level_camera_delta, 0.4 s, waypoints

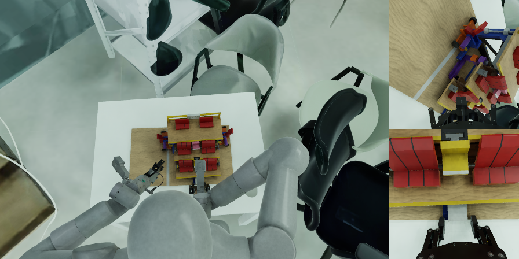R 13 1256 278, -4 87 49, 100 0 8, 42. L -147 1151 328, 35 74 58, 39 -68 63, 0. Camera 1278, 0 92 40, 100 1 0

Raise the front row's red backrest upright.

R501475496501501500501 L500500500500500500500
